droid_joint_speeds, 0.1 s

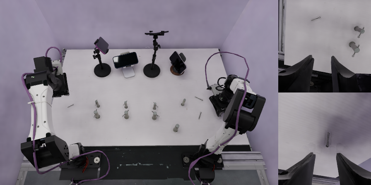R joints -24 103 67 -55 1 -49, 251 -449 34, -1 -1 -100, 41 -91 0, 37. L joints 15 74 79 -66 2 3, 266 372 222, 49 10 -87, 21 -98 0, 30. Camera -183 13 960, 52 0 -85, 0 -100 0

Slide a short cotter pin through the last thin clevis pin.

[0.01, 0.00, -0.02, 0.04, 0.07, -0.02, 0.60, 0.00, 0.00, 0.00, 0.00, 0.00, 0.00, 0.65]
